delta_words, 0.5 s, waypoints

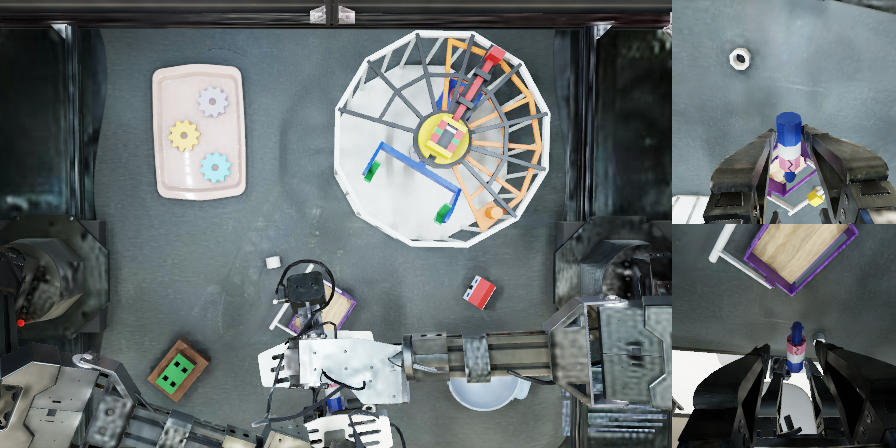R -15 763 -227, 1 96 -27, 98 4 18, 37. L 4 796 -299, -1 100 0, -99 -1 -17, 22. Camera 897, 1 100 -3, 100 -1 0

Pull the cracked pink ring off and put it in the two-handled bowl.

R right 10 down 8 near 17 tipaway 0 open 1 L right 0 tipaway 0 close 22
